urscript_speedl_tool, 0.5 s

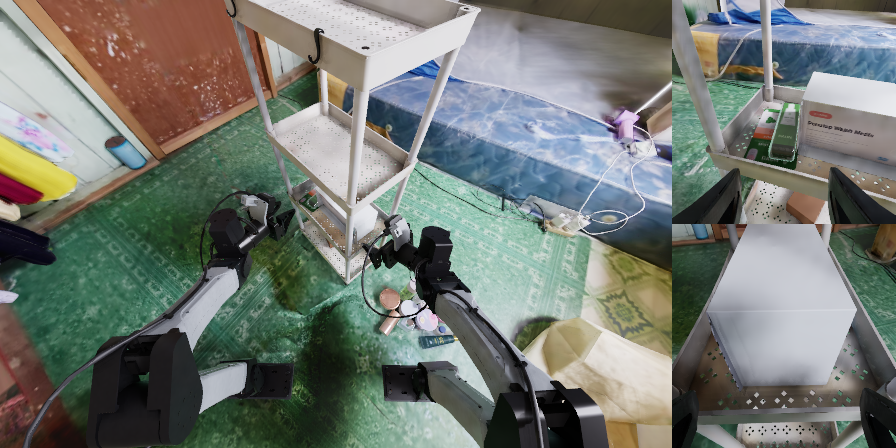R 115 562 303, -58 40 71, 77 1 63, 98. L -160 516 376, 54 20 82, 84 -5 -54, 53. Camera 927, -1 85 53, 100 1 0

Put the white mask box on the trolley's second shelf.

speedl(in_tool([-0.009, 0.000, -0.056, 0.00, 0.00, -0.01]), a=5) # right
rq_move(0) # right
speedl(in_tool([0.000, 0.000, 0.000, 0.00, 0.00, 0.00]), a=5) # left
rq_move(117) # left
